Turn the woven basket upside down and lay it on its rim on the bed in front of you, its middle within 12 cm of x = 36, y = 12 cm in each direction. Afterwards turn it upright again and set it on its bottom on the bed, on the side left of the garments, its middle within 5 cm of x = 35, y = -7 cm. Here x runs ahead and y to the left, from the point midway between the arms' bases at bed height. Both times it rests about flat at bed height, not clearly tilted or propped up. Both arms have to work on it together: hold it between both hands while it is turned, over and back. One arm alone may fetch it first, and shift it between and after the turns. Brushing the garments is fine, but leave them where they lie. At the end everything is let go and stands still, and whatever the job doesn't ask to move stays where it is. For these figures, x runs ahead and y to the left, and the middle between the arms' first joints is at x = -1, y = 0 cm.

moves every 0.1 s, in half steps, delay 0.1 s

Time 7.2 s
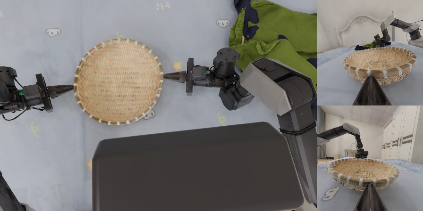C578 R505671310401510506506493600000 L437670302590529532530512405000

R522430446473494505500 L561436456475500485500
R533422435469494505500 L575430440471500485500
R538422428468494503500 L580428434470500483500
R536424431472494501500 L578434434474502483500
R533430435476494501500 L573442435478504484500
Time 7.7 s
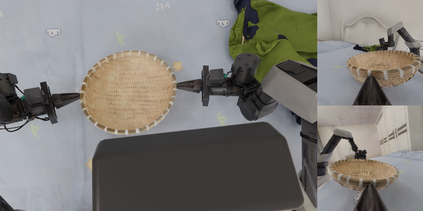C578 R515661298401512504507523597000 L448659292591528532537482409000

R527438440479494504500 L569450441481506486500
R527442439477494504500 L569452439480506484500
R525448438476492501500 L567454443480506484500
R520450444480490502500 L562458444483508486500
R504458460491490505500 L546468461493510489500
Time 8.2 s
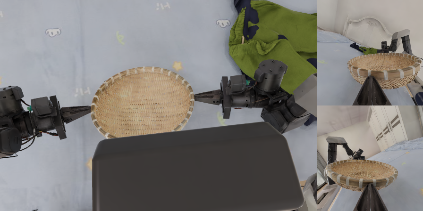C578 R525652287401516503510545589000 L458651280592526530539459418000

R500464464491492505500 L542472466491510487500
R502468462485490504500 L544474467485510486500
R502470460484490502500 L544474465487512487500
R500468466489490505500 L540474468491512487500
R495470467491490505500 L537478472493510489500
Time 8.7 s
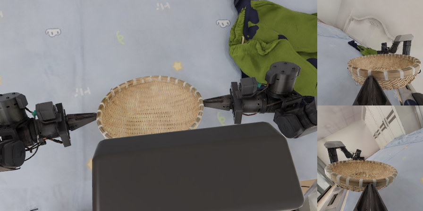C578 R530648283402519501512555583000 L463648276593525529538447424000

R493476471493490505500 L535480474495510491500
R491476471490490503500 L533480473491512489500
R493476469482490502500 L533478473486510484500
R493472473482492502500 L535478474482510482500
R490470481487492505500 L533480473486512484500
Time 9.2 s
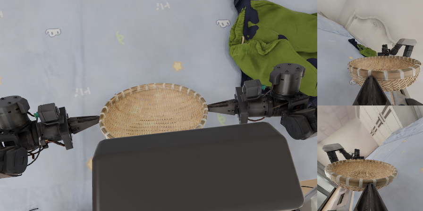C578 R532647279402522499514565574000 L465646273593524528537437432000

R488474485487492507500 L529484477485512486500
R483478486483492510500 L526484481484510484500
R484480484489492509500 L526484481491512487500
R484482484499490508500 L524486480499514492500
R484484482501490508500 L524486482501514492500
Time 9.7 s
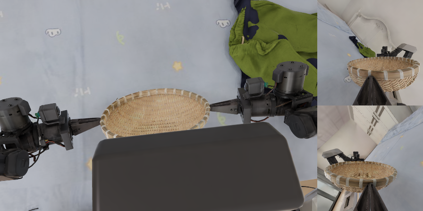C578 R533645279402522499516574566000 L466646272594522527534427441000

R484484484501490508500 L524484486503512492500
R484484482501490508500 L524486484501512492500
R484486480501490508500 L524486482501512492500
R484486480501488508500 L524486482501512492500
R484486480501488506500 L524486482501512492500
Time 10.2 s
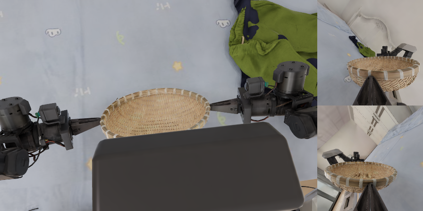C578 R533644280402522499516574566000 L466646272594522527534427440000

R484486482499490506500 L524486484501512492500
R484484484501490508500 L524486484503512492500
R484484484501490508500 L524486484503512492500
R484486482501490508500 L524486484501512492500
R484486480501490508500 L524486484501512492500
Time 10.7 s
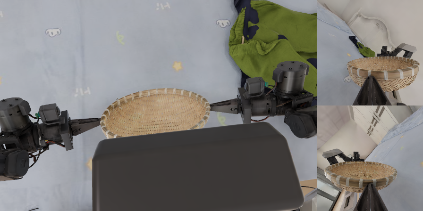C578 R533644280402522499515573566000 L466646272594522527534427440000

R484486480499490506500 L524488484501512492500
R484488480499490506500 L524488482501512492500
R482486482501490506500 L524488484501514492500
R482486482493490507500 L524486484493512489500
R482486482483492510500 L524486484485510486500
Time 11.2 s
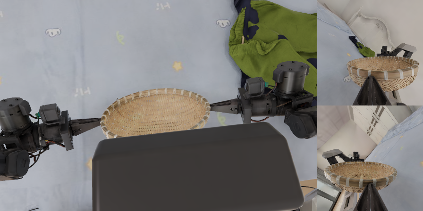C578 R533645280402522499516574565000 L466646272594521527534426441000

R482484482471492511500 L524488482474508481500
R482488476463492510500 L524488484466508478500
R482490476461492512500 L522490484466508480500
R480488478461492512500 L522490486466508480500
R483494474459492510500 L521488488466508480500
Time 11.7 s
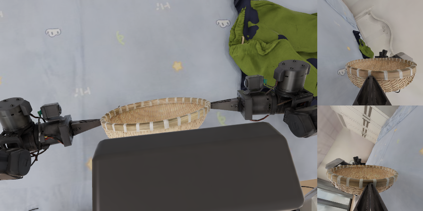C578 R533644281402518498515590541000 L467646271595518525526410466000

R483492474459492508500 L522490486466506482500
R483492474459492506500 L522488486465506484500
R481490474459492506500 L522490486465506486500
R481490472459492506500 L521490488465504486500
R483492472457494505500 L521488490465504486500
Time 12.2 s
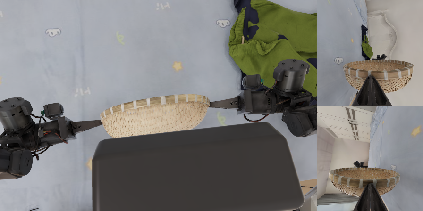C578 R533644281401516498516599506000 L467645270596515524516401500000

R481490472457494505500 L521490488465506486500
R481490474459492506500 L521490488465506486500
R481488474461492504500 L521490488465504486500
R481488472459492506500 L521490488465504488500
R481486474461494506500 L522492486463504488500
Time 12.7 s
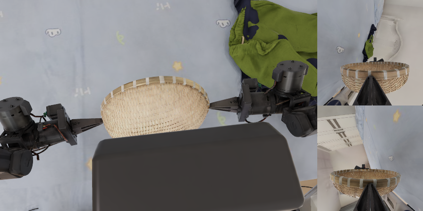C578 R533645281401516497516593468000 L467645270596514524506406534000

R481486474463492506500 L521490488461504486500
R481486474461492506500 L522490486465504486500
R480484476461494506500 L522492484465506486500
R480484478463494506500 L522492484463506488500
R480484478463494506500 L522492484461506486500
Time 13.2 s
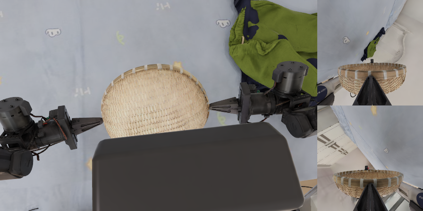C578 R533645280401516497514575436000 L467644270596515525495423564000

R480484478463494506500 L522490486461504486500
R480486478463492506500 L522490484463506486500
R476494479461492504500 L520500484463506486500
R473502485463492504500 L517506488463504486500
R469526491467490507500 L511534489467504486500
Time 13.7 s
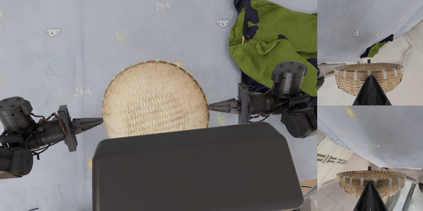C578 R533646280401516497510547412000 L467645271596515525485451586000

R465548492471490507500 L507558489469502489500
R465556488473488505500 L509564487471504489500
R463560488472488503500 L507566489469502491500
R460558494470488503500 L503568492467500492500
R460550494474488503500 L505560494473502493500
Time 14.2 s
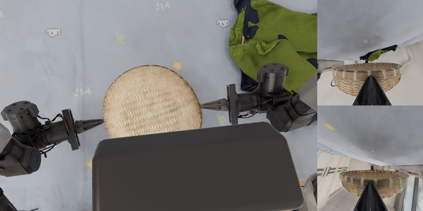C578 R530659283401516495509524403000 L464658272595516528477474594000

R456546495479488504500 L502558498477500508500
R452544497481486504500 L498558504480498522500
R454532499486486500500 L497540508481498526500
R458522499484488496500 L501524512485500525500
R464512498487492491500 L505514511485500525500
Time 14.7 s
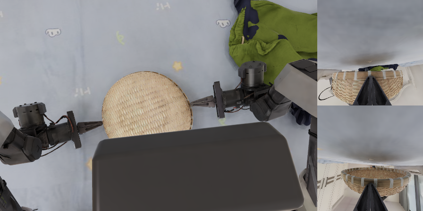C578 R524671288402517490511506401000 L459675273587540529471492596000

R470506499492494485500 L509512511487500525500
R476500495494496483500 L515506508487500527500
R482494496496498485500 L519502508487498527500
R486498497496498479500 L521492506486496517500
R488508495497498474500 L522488504487496509500
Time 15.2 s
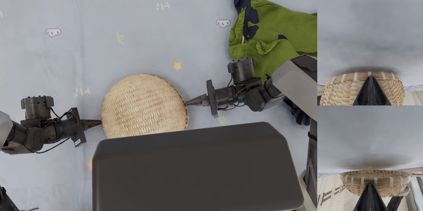C578 R522676289406533488511495401000 L457683275569568525466500594000

R490512499503498472500 L512492503493498505500
R501518508509500469500 L496500500
R513522509510500467500 L485504494498498504500
R519524508507502469500 L477508491495496508500
R517514508504502478500 L479508494495496506500
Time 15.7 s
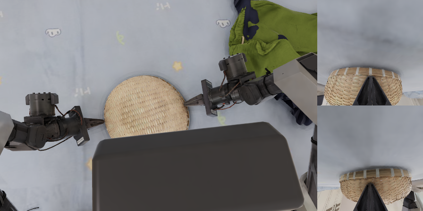C578 R522681289419558490510496401000 L458682275566571523464504593000

R513504505507498477500 L480500496
R515500508509496469500 L478498496
R507492507506498483500 L486498499
R501494506 L492500501
R506506503 L494504501
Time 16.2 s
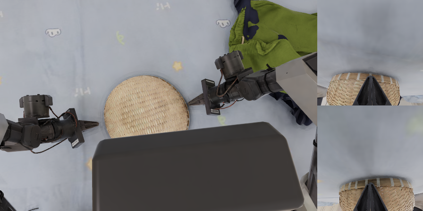C578 R526684290432572491511498401000 L454683273565573522463505593000

R508512501 L492508499
R510516501 L492508499
R508518501 L492510499
R506514499 L494508499
R504508498 L496504498
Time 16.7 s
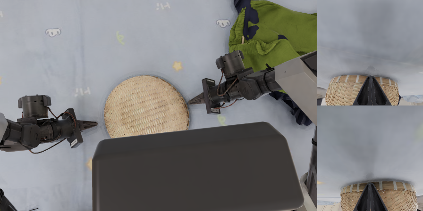C578 R526685292431572492511500401000 L453685274565573522463504593000

R504504498 L498502500
R504502498
R504502498
R504500498
R504500498
R504502498
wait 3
R504500498
hold
hold
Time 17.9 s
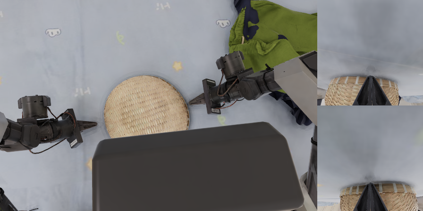C578 R527686292431572492511499401000 L452685274565573522463504593000

hold
R500500496 L512500499
R499502492 L523500496
R493502489 L531500495
R489502489 L533500495
R475500487500496504500 L534500502502504496500
R465498486501494506500 L538500504505506492500
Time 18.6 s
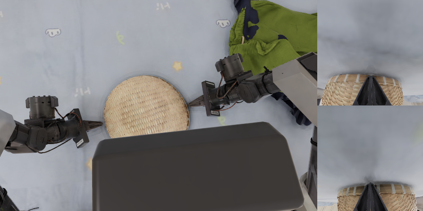C578 R526686290431572492511500401000 L458685274565572523463504593000

R471490491501496506500 L526494503503504494500
R475484491499496506500 L522484500500504496500
R479456486502492522500 L525458497510510481500
R484432480502490538500 L529432493518514466500
R490400479505490549500 L533404495523516458500
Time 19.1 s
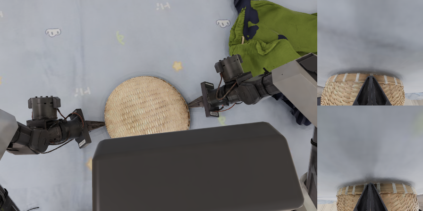C578 R525685288427568491511499401000 L460683273569569524464503593000

R494384479507490549500 L537392496525516458500
R501376474509492551500 L541386492525518458500
R503376470509494551500 L546388487525518458500
R506382464515490546500 L548392483528522463500
R506388464524488541500 L549398479533524469500
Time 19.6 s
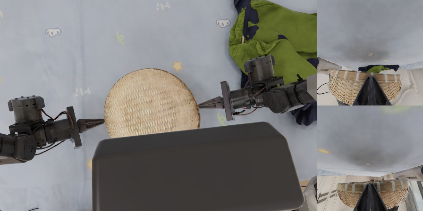C578 R530663284409540492512507401000 L465661273587540527472495596000

R506400466533488534500 L548410481539526478500
R506412466537486528500 L549420479542526482500
R499432472532486524500 L543440478534524486500
R492448477524488521500 L537454478525522489500
R488466481514488516500 L530470479513516491500
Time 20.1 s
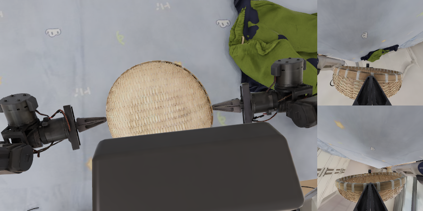C578 R535646280403524496512532406000 L469646272594524526482470594000

R486478482507490509500 L528476481507514491500
R484484484501490506500 L526482481503514490500
R482484484501490506500 L526484483501514492500
R481484488501490508500 L524484482501512492500
R481484488503492508500 L524482484501512492500
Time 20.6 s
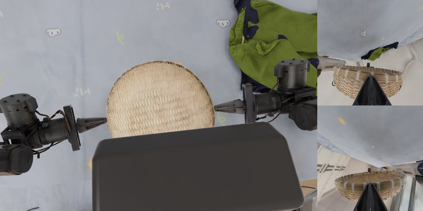C578 R536645279403522496512536407000 L470645271594523525483467593000

R481484488503490508500 L524484482503512492500
R482486484501490506500 L524484484503512492500
R481484486501490506500 L524484484501512492500
R481484486501490508500 L524484484501512492500
R481484488501490508500 L524484484501512492500
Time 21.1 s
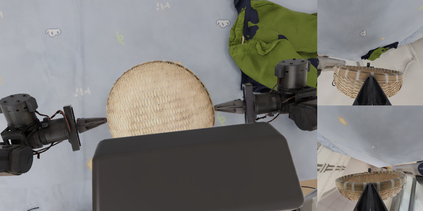C578 R536645279402522496512536407000 L470644271594523525483467593000

R481484488503490508500 L524484484503512492500
R481484486503490508500 L524484484503512492500
R481482486503490508500 L524484484501512492500
R481484486501490506500 L524486482501512492500
R482484484501490506500 L524486482501512492500
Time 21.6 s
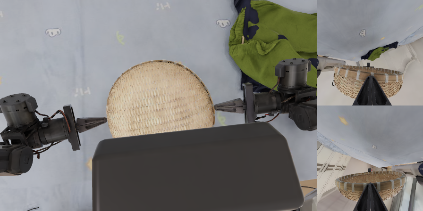C578 R536645279402522496512536408000 L470644271594523525483466593000

R481484486509488509500 L524486484511514493500
R481484486519488510500 L524484484519516494500
R481484486531484513500 L524486482529518495500
R482486484537482514500 L524488480537520494500
R482486484538482516500 L522490480539520494500
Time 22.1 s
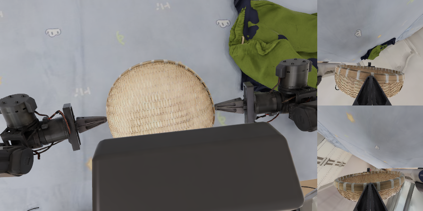C578 R536644280402520497513551415000 L470644271594521526487451586000

R482490480536482516500 L522492482537520496500
R482492480537484514500 L522492482536518498500
R482490480539482514500 L522494482538516498500
R482486480539482514500 L522494482538516500500
R482486480537482512500 L520496482536518502500
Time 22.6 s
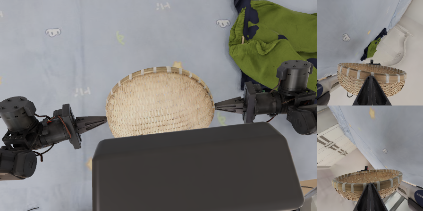C578 R536645280401516498514578440000 L470644271596515525496423563000

R482486478539482510500 L520494486536518502500
R482486478537482510500 L519492488536516502500
R482486478539482510500 L519492490538514504500
R482484478539482510500 L519492488538514504500
R482484480539482510500 L519492488538514504500
